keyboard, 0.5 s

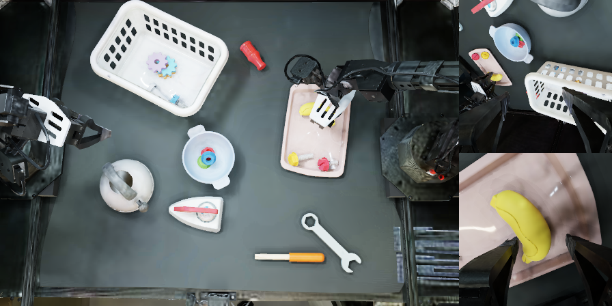R 231 979 314, 0 100 1, 59 -1 81, 54. L -251 746 209, 52 86 1, -75 45 48, 60. Camera 998, -1 98 21, 100 1 0

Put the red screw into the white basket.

R> a15 r40 s22 k3 q11 j1
